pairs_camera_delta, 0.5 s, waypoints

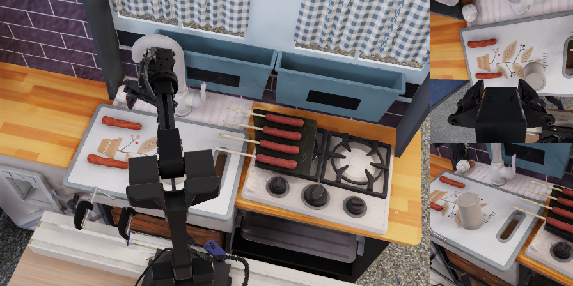R -128 -66 883, -25 44 86, 91 42 5, 56. Camera 878, 1 -55 -84

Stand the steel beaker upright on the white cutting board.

position x=+18 y=+18 z=+6 rotation rx=-16.6 ry=-11.6 rz=+27.9
